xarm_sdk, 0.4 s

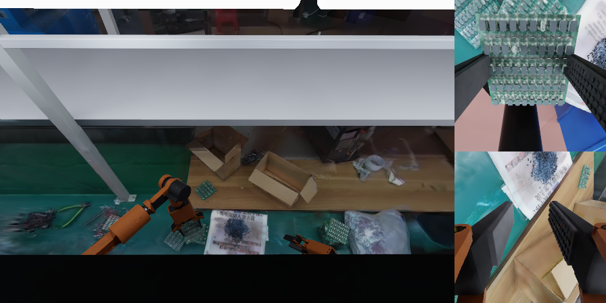R 297 -249 164, 49 51 -71, 45 55 70, 34. L 358 148 117, -16 -15 -98, 43 -90 7, 69. Base. Camera 57 1 1055, 61 0 -79, 0 -100 0
right.set_servo_cartesian([297.3, -249.2, 163.9, 135.1, 2.5, 138.2])
right.set_gripper_position(403)
left.set_servo_cartesian([357.7, 148.0, 117.3, 175.9, 12.0, 24.9])
left.set_gripper_position(809)
base.move(0.0, 0.0, 0.0)

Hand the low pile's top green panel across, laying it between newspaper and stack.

right.set_servo_cartesian([291.2, -226.4, 162.8, 131.2, 2.4, 137.2])
right.set_gripper_position(425)
left.set_servo_cartesian([355.2, 125.2, 119.6, 176.2, 12.8, 27.3])
left.set_gripper_position(684)
